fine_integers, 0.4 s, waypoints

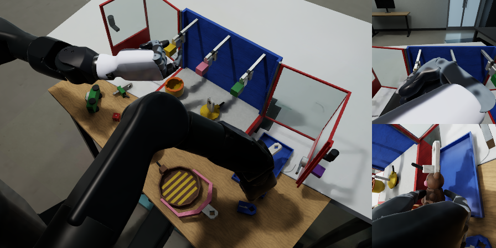R 542 -233 66, 60 58 -55, 8 -73 -68, 32, tips -22 104 165, -24 156 181, -27 98 112, -47 103 114, -63 103 107. L 530 46 310, 96 7 -27, 7 -100 0, 32, tips 48 108 158, 49 164 163, 42 111 102, 62 113 95, 78 117 89. Camera 156 -340 821, 40 37 -84, 68 -74 0
54233,-23295,6568,-22645,2111,-7965,3239,-2188,10379,16464,-2420,15610,18109,-2701,9771,11202,-4650,10271,11357,-6344,10279,10724,53028,4587,30992,-24628,-868,-18762,3187,4794,10823,15803,4949,16356,16264,4193,11081,10242,6169,11299,9516,7751,11734,8905

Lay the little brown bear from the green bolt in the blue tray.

54158,-23589,5102,-22709,2157,-7915,0,-2186,10329,16482,-2419,15602,18108,-2701,9771,11202,-4650,10271,11357,-6340,10280,10714,53028,4587,30992,-24628,-868,-18762,3825,4793,10852,15797,4948,16309,16259,4193,11081,10242,6169,11299,9516,7751,11734,8905
